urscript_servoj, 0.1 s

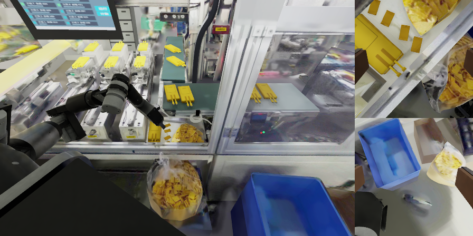R joints 115 35 -30 -114 -35 -109 -125, 243 -537 621, 56 2 -83, 3 -100 0, 74. L joints 32 53 -35 -122 -53 100 -53, 555 402 190, 42 -11 -90, -25 -97 0, 74. Torso joints 479. Base. Head 32 42. Camera 120 29 729, 63 39 -67, 53 -85 1
servoj([2.0033, 0.6125, -0.5293, -1.9847, -0.6065, -1.8957, -2.1779]) # right
rq_move(0) # right
servoj([0.5562, 0.9167, -0.6162, -2.1380, -0.9245, 1.7483, -0.9184]) # left
rq_move(0) # left
set_torso([0.479])
set_base([0.000, 0.000, 0.0000])
set_head([0.5562, 0.7310])

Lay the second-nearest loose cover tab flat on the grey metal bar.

servoj([0.7344, 0.8967, -0.6111, -2.1420, -0.7002, 1.5949, -0.8744]) # left
set_head([0.5552, 0.7296])
